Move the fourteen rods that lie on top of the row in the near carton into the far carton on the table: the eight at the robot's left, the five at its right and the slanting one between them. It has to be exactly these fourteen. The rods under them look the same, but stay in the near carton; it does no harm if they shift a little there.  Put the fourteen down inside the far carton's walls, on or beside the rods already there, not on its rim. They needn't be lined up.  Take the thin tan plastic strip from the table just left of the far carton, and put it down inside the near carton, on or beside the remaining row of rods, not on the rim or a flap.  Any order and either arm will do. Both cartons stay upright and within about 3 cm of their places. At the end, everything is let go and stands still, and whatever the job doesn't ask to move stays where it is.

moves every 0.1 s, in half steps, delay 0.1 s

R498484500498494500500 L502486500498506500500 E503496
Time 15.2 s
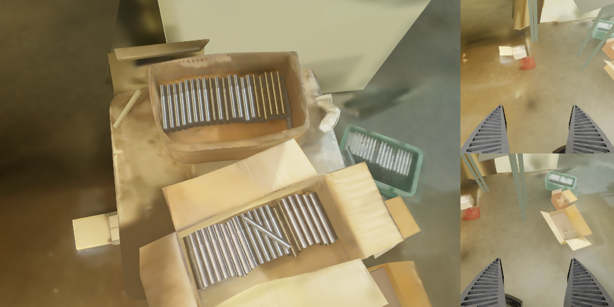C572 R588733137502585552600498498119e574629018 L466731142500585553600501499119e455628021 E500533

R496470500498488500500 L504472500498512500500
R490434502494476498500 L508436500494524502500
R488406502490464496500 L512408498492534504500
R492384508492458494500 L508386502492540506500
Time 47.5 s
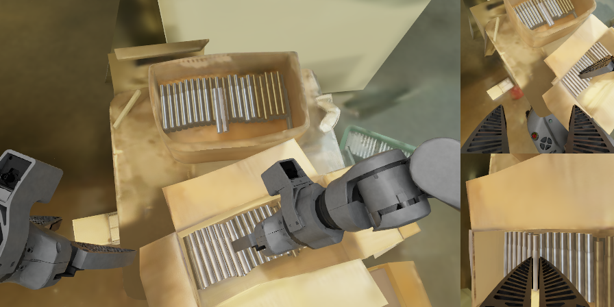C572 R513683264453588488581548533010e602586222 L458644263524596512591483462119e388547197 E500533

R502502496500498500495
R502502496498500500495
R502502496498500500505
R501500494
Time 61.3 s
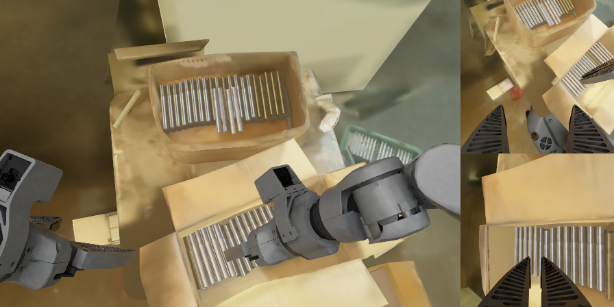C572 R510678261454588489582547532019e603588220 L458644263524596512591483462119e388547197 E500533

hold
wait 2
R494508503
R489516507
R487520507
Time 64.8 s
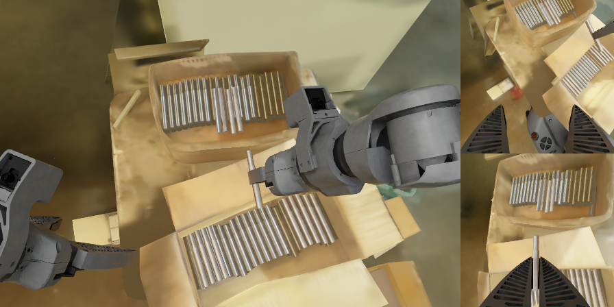C572 R520658297467593517593529523010e600576228 L458644263524596512591483462119e388547197 E500533

R496484662521514492500
R494488658519514492500
R490522624515510491500
R481550593513508493500
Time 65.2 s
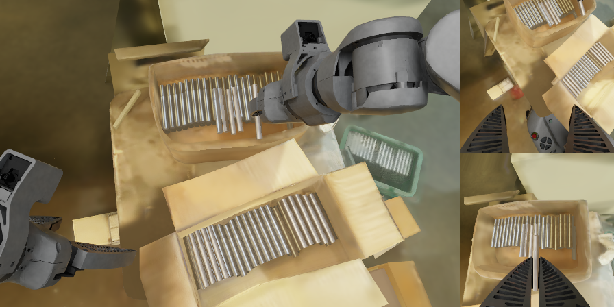C572 R521659328476592532597520516010e585574236 L458644263524596512591483462119e388547197 E500533

R477578550506504499500
R474592518
R483574504
R486550503
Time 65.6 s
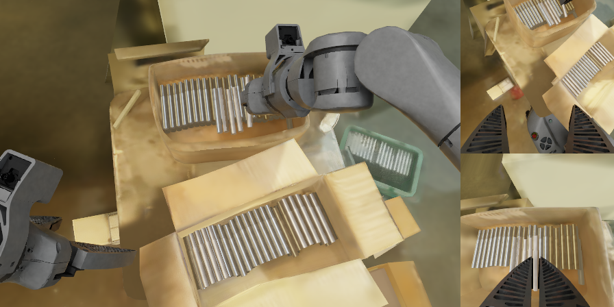C572 R518675334477591534597519515010e573578237 L458644263524596512591483462119e388547197 E500533

R491522505502500500514
R494506503502500500509
R496498504
R502496504e492506499
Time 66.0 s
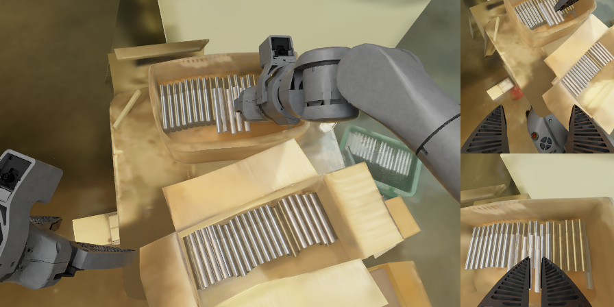C572 R516678334477591534597519515019e570581236 L458644263524596512591483462119e388547197 E500533

R501496506e492506499
R502504496
hold
R494492503
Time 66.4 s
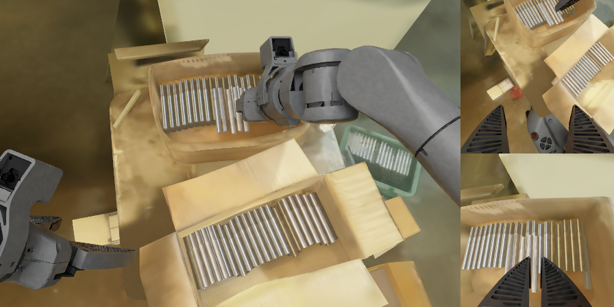C572 R517679334477591535597518515019e570581236 L458644263524596512591483462119e388547197 E500533

R498494504
hold
hold
hold
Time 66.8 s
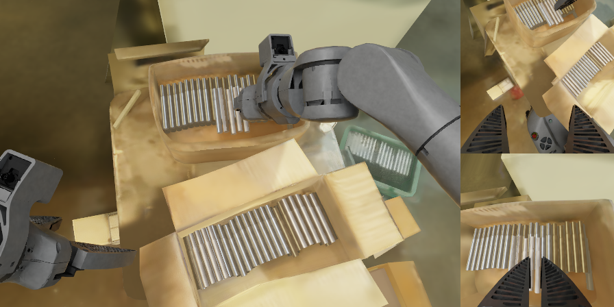C572 R516678335477591535597519515019e570581236 L458644263524596512591483462119e388547197 E500533

hold
hold
R502486496498498500500
R503474490496498502500
R504436476491494507500
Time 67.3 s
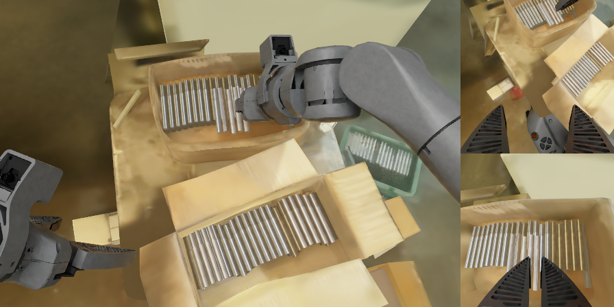C572 R517676333477591534597519516019e572580237 L458644263524596512591483462119e388547197 E500533

R508410461487488509500
R510420425485486511500
R503442390483486510500
R505478366481486510500
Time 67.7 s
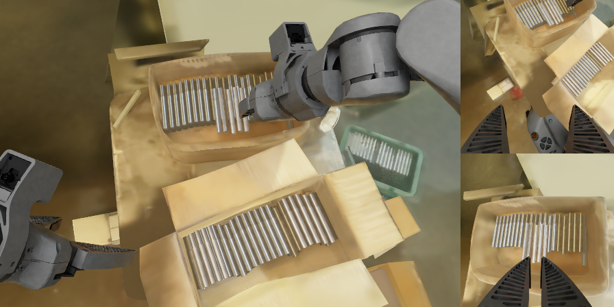C572 R517661318468592521593528522019e583576236 L458644263524596512591483462119e388547196 E500533

R502498361481486510500e578524460
R500506357481486510500e573524457
R497510351481486510500
R496506355481486510500
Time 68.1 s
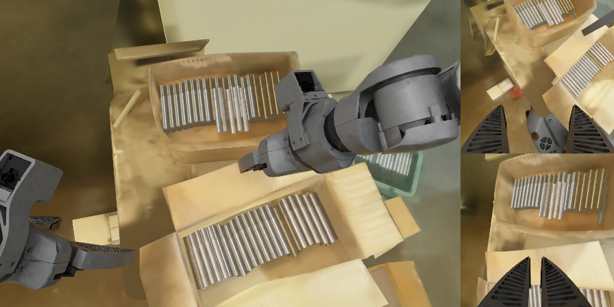C572 R516660289459591505588538528019e598579228 L458644263524596512591483462119e388547196 E500533

R496504359481486510500
R488526376483488508500
R479548389485490507500
R469572431490494503500
